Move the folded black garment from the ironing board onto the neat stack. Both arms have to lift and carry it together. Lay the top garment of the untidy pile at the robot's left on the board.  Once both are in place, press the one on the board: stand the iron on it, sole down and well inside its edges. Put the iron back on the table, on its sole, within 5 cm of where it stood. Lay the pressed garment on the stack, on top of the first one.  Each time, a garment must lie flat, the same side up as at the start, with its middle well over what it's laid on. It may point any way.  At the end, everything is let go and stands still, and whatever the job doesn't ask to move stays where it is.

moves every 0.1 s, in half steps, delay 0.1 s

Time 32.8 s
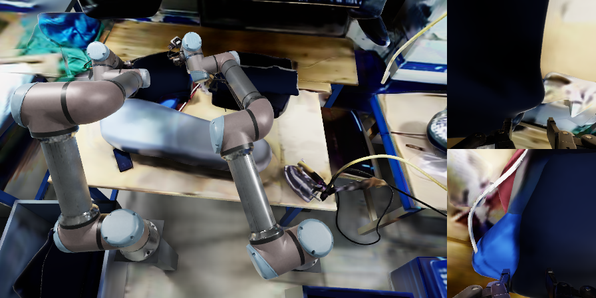C559 R454733521477582553405492471046 L376732506494582558402507481046

R500494502
R500494502
R500504500 L498510500
R500514500 L498520498
R500524498 L498528498
R500528498 L500532498
R500532498 L500532498
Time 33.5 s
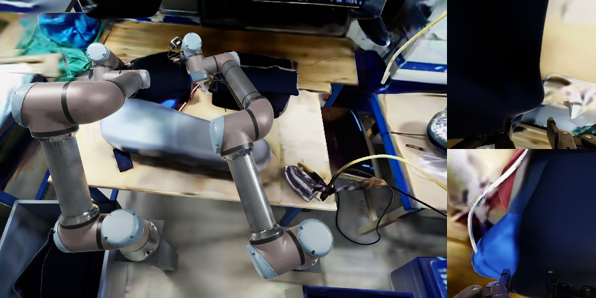C559 R454734521477582553405492471046 L376734506494581558402507480046

R500534498 L500530498
R500536498 L500530498
R500530498 L500522500
R500528498 L500522500
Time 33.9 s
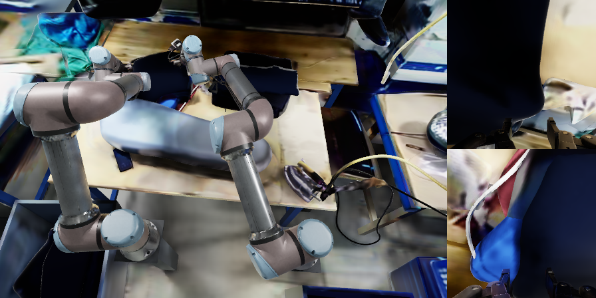C559 R454737521477581553405492471046 L376737506494581558402507480046

R500528498 L500520500
R500524498500500498460 L500518500500500500460
R500522498500500498460 L500514500500500500460
R500518498500500498460 L500510500500500500460
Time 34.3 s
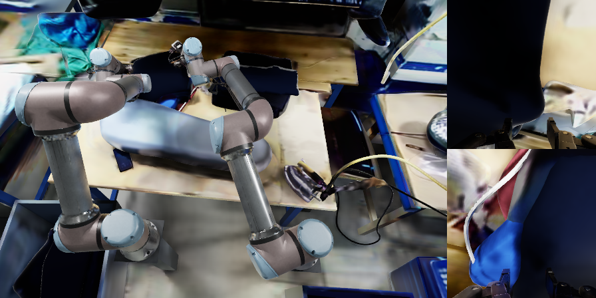C559 R454739521478581554404493471046 L376739506494581558402507480046

R497514496 L502508500
R500514498498500500469 L502506500500502500463
R497514496498500500484 L502504500500502500477
R497512496498500500490 L502502500500502500490
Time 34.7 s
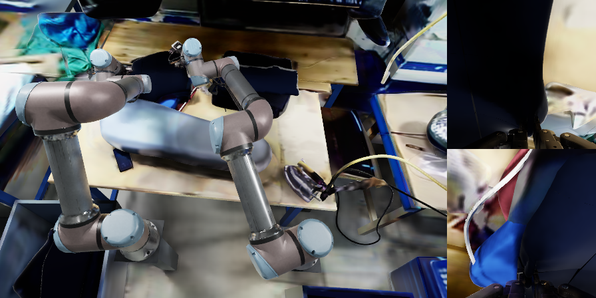C559 R454739521478581554404493471011 L376740506494581558402507480010

R497510496498500500490 L502500500500500500490
R495498497498500500490 L502490500500500500490
R493486497 L504480501
R491474496 L506470501
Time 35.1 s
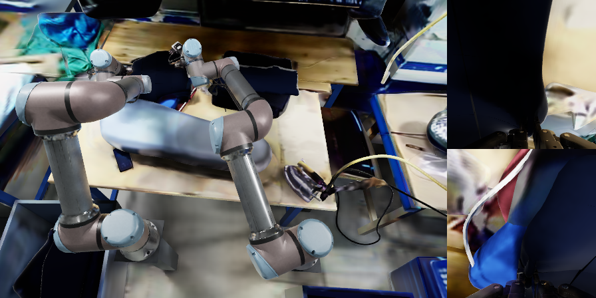C559 R454740521478582553404493472011 L376740506495581558402507481010

R489464496 L509460502
R489468498 L509462504
R492472500 L507468505
R496476501 L505476503
